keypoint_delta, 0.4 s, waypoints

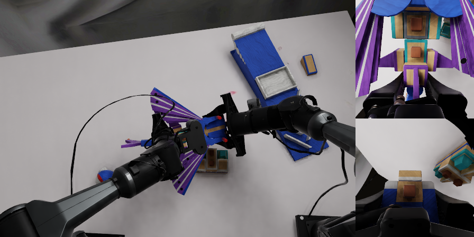R 21 713 294, -79 59 16, 22 51 -83, 63. L -99 696 254, -9 87 49, 21 50 -84, 31. Camera 843, -9 91 41, 99 10 0

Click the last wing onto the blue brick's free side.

R500500500509521466491479534 L500500500493485526507515474
